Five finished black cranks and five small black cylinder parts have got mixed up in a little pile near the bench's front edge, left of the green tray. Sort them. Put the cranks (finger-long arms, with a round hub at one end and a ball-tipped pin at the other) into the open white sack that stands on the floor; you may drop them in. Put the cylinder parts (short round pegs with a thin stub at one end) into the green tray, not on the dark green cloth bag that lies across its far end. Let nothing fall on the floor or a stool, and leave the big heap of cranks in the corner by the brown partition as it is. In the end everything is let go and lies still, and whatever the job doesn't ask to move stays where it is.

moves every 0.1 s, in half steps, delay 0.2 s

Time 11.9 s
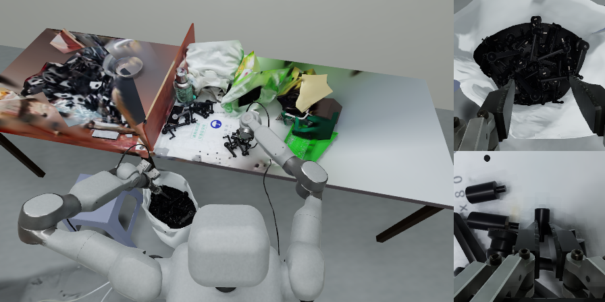C556 R528796460498595532595512470013e582719358 L420815396518596524581500441049e373691310

R500426502
R498414504
R496418504
R498450504
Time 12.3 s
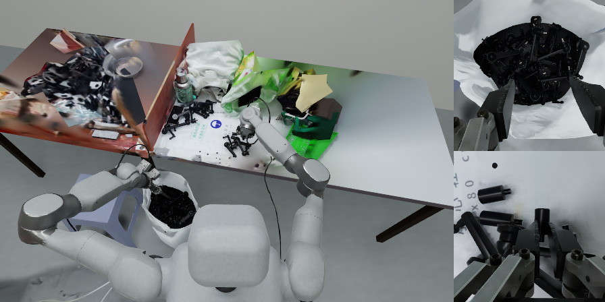C556 R528784460498595532595512470013e582716359 L420815396518596524581500441049e373691310

R498480504
hold
hold
hold
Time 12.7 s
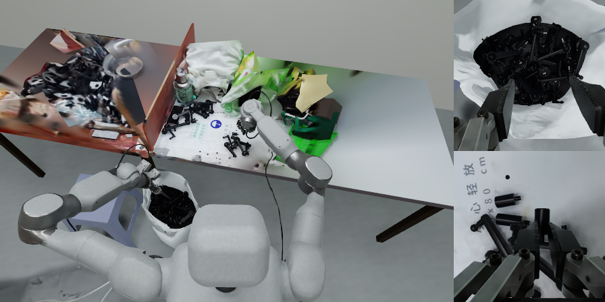C556 R528778461498594533595512470013e584713358 L420815396518596524581500441049e373690311

R536500496500502500490 L527482509
R570500493500506500490 L554464520500496500500
R614500492500510500490 L588440535501484494494
R626500491500510500490 L603428541503470490494e526468537
R634498490500510500490 L609424543503466488492e533462545
R631498488500510500490 L609424541503468488495
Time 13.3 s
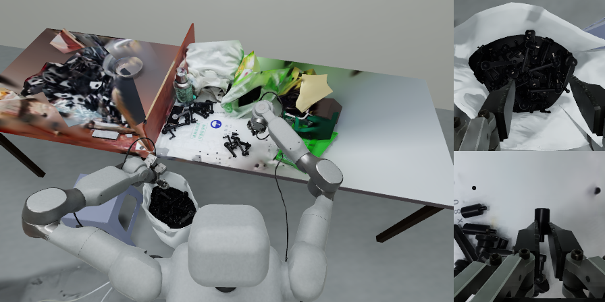C556 R548778459500595533593512465013e594713354 L435805401518595525588495453045e377687316

R631498488500510500490 L607424543503468488494
R634500490500510500490 L607424543503466490500
R636500490500512500490 L609426545503466490494e558458558
R636500490500512502490 L611430544503466490500
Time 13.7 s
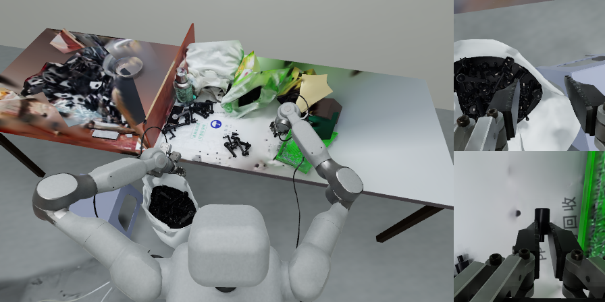C556 R575778457503595532590511458013e608712346 L456791409519593530597487478038e385681326

R624514491500512502490 L614442546503466490494
R616528492500510498490 L616450548503466488495e559518566
R572550494500506498490 L620468548501464488495e554566573
R542562496 L628482547501464486500
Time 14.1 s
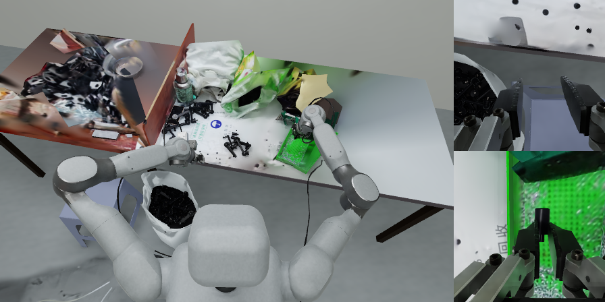C556 R599782455503595532587513452013e616710340 L479779418518591536598479503032e398679339

R512560497 L635488544500466484500
R504552498 L629490545498464484500e592590571
R500524502500502500514 L617494542499466486500
R500508500500502500509 L609494539499470488500
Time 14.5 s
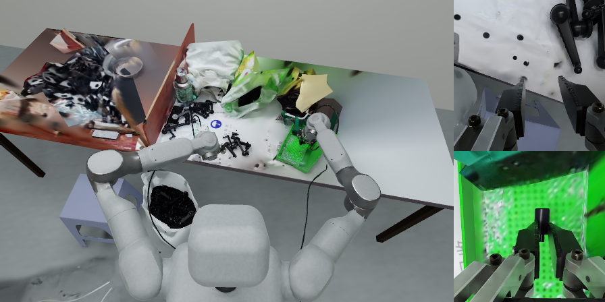C556 R604792455505595532586512451013e617710339 L504776427516590541591471529029e413692353

R500500500500500500507 L584494533499474492500e584560533
L569494529499478492500e571568525
R500474498506500497500 L540502514499486492500
R499450494510500497500 L513500505500494496500
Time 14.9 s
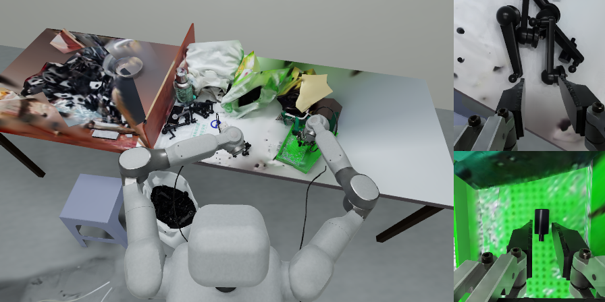C556 R604793455505595532586512450021e618710338 L522775434514589544582465545029e428702361

R497426490514500497500 L496500502e500534498
R493418491516498496500 L496500502e500540498
R489424491516498496500 L500504498
R491434493514498499500
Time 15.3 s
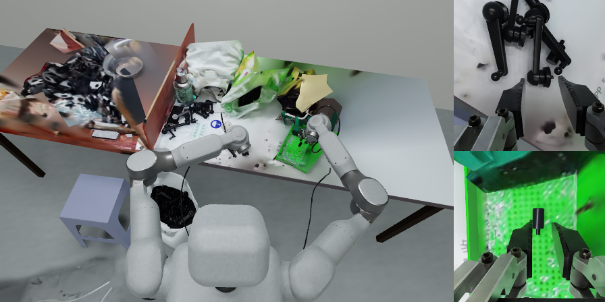C556 R605782453508592539586514451021e623708334 L524775435514589544581464547029e432708362

R491462495508498499500 L496496504
R498484500 L496498502e502520500
R498496500 Le502520498
L502504496
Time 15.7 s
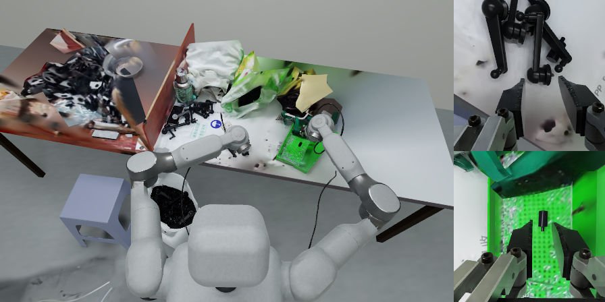C556 R604774452508589545586516452021e626705329 L524774435514588545580464547029e432711362

hold
hold
hold
hold
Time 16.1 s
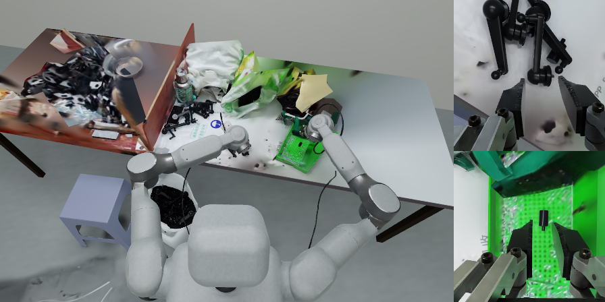C556 R604774452508589545586516452021e626705329 L524775435514589544580464547029e432712362

hold
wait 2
L501520514
L503542526500496500500
L503560532500494502500
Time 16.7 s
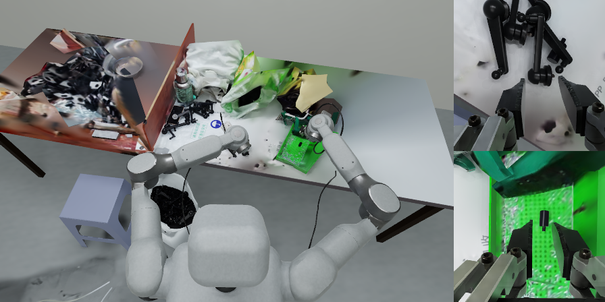C556 R604773452508589545586516452021e626705329 L524775436515588544580463547029e433714362

L505566532500494502500e532548501
L505558528e528548497
L506554519
L504536520
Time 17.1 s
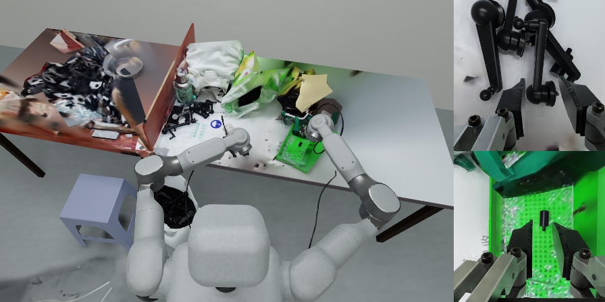C556 R604773452508589545586516452021e626705329 L525787442512588545579464549029e437719362

L502528516
L501516508498500500489
L500506502498500500489
L500500502500498500484
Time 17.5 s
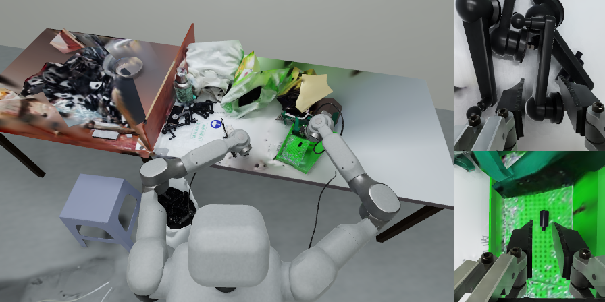C556 R604773452508589545586516452021e626705329 L526792445512589545579464549027e440723362

L502498500500500500490
L502498500500500500491
L500498500500500500495e500510498
L500500500500500500488e500510498
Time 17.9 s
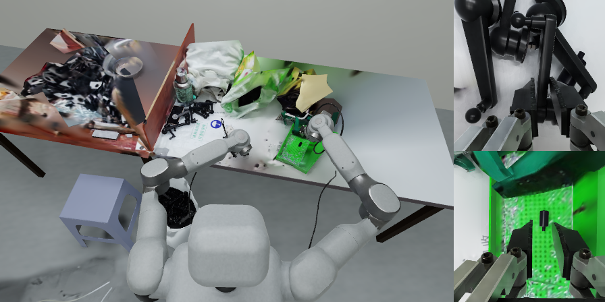C556 R604773452508589545586516452021e626705329 L526793445512589544579464550012e440724362

L502502500500500498489
L502500500500500500490
L498500500500500500490
L498500500500500500490
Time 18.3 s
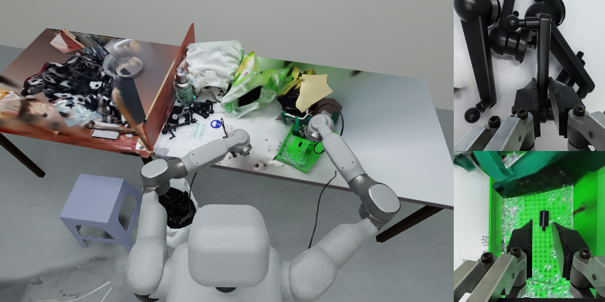C556 R604773452508589545586516452021e626705329 L526792445513589544579464550010e440724362

L494492503
L490486503
L481470506
L477454509
L477438510
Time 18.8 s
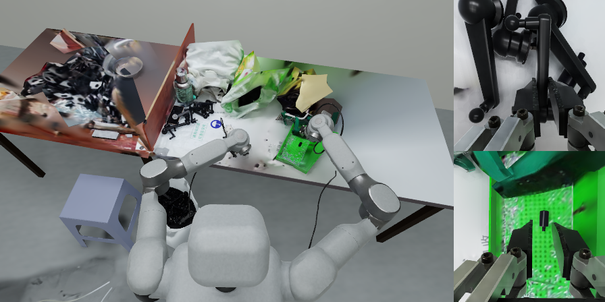C556 R604773452508589545586516452021e626705329 L524791444512589544579465550010e439723362

L483432506
L492434505
L498440504
L500464502
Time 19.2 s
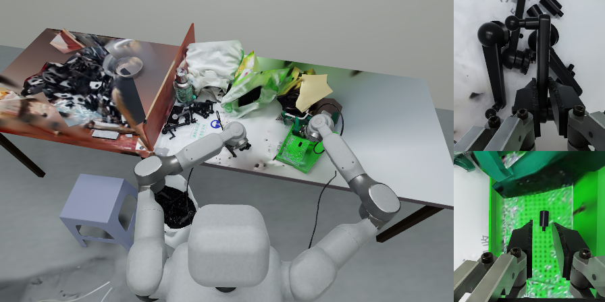C556 R604773452508589545586516452021e626705329 L521779445512589544579464550010e437719362

L500484502
hold
hold
hold
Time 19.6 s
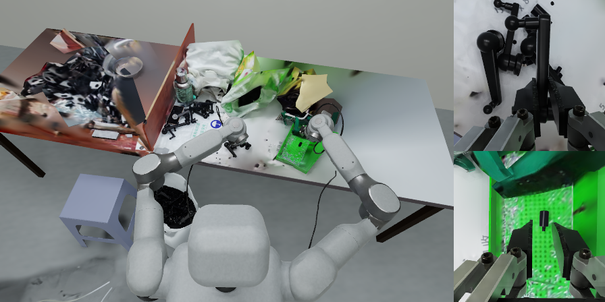C556 R604773452508589545586516452021e626705329 L521775446513589544579464550010e434716362

L462500498498498502490
L425502496496496504490
L385502496495492507490
L372502491495492509490
L362500493495492509490
L364500490493494509490e424508466
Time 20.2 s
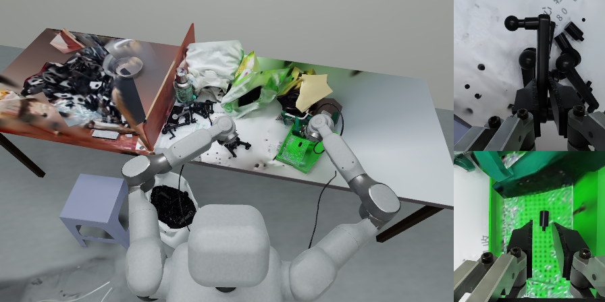C556 R604773452508589545586516452021e626705329 L500776444506591541578470554010e424716359

L364502486493494509490e426510462
L365506480493492507490
L367510464493492507490
L370508453493492507490
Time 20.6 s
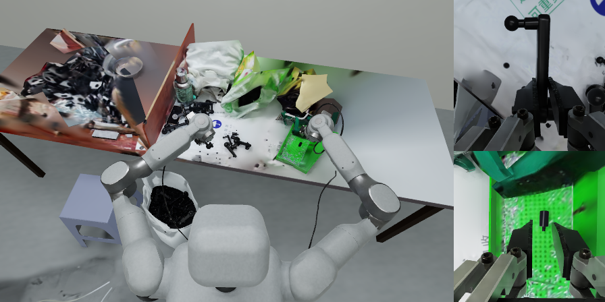C556 R604773452508589545586516452021e626705329 L472777442499593537577478559010e408716351

L384514432493492509490
L393518417493492509490
L408544411491494509490
L414568415491494509490
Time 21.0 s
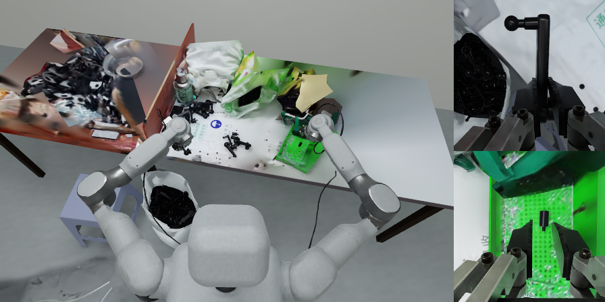C556 R604773452508589545586516452021e626705329 L447778429491594532574485565010e393716340

L429596423491494509490
L438610432491494507490
L449614441491494507490
L453608451493494509490
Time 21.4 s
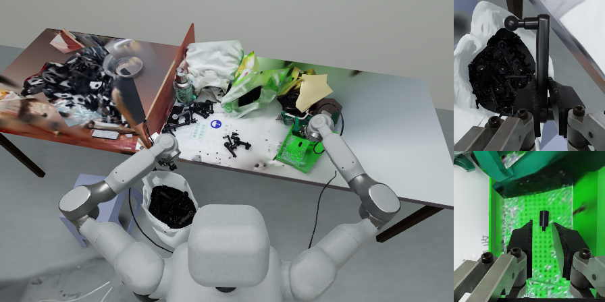C556 R604773452508589545586516452021e626705329 L432795415485595526572493569010e384719329

L466590459493496507490
L470578463492496505490e495506490
L480542482496496502540e498498496
L487514493498498502540
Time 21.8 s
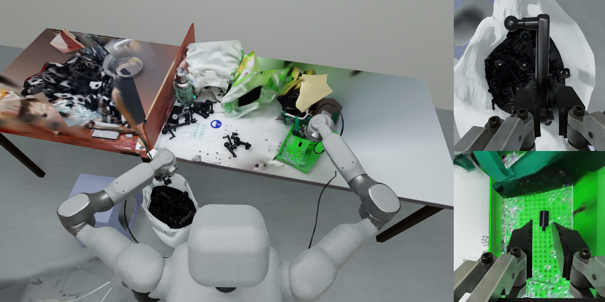C556 R604773452508589545586516452021e626705329 L425813407480596521570499572010e381723325

L498498504502500500534
L498498502502500500515
hold
hold
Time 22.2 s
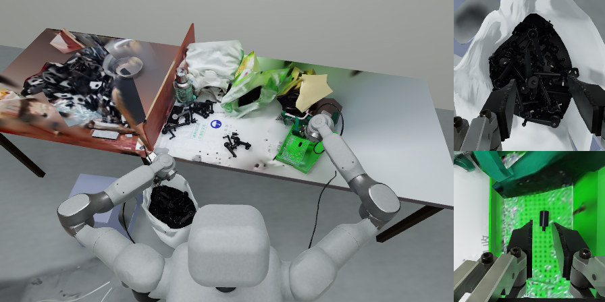C556 R604773452508589545586516452021e626705329 L423815406479596521569500572049e381723324

hold
hold
hold
hold
